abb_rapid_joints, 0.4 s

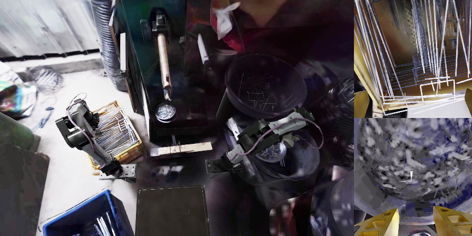R joints -69 89 77 -82 -6 54, 106 -536 518, 7 11 -99, -84 54 0, 34. L joints 28 104 67 -53 0 -78, 275 458 398, -2 -2 -100, 96 29 -2, 93. Camera -197 -32 1355, 47 -2 -88, -6 -100 -1
T_ROB_R: MoveAbsJ [-69.0,88.9,76.8,-82.2,-6.1,53.7], vmax, fine, tool0;
T_ROB_R: g_MoveTo 34.4;
T_ROB_L: MoveAbsJ [28.4,104.5,66.7,-53.2,0.3,-78.3], vmax, fine, tool0;
T_ROB_L: g_MoveTo 93.4;

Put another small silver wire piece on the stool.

T_ROB_R: MoveAbsJ [-68.8,91.3,73.5,-75.8,-5.1,58.4], vmax, fine, tool0;
T_ROB_R: g_MoveTo 35.5;
T_ROB_L: g_MoveTo 94.2;
